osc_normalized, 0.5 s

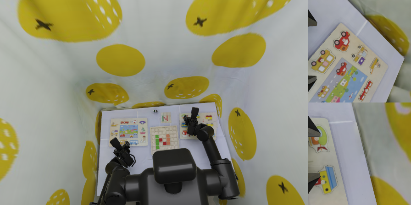R 432 -234 61, 59 -16 -79, -28 -96 -1, 59. L 239 306 91, 47 33 -82, 58 -82 0, 79. Camera 51 57 1249, 41 -1 -91, -7 -100 -2

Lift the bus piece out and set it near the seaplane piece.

[-0.234, 0.198, -0.036, 0.004, 0.085, 0.403, -0.12, 0.000, 0.000, 0.000, 0.000, 0.000, 0.000, -0.50]
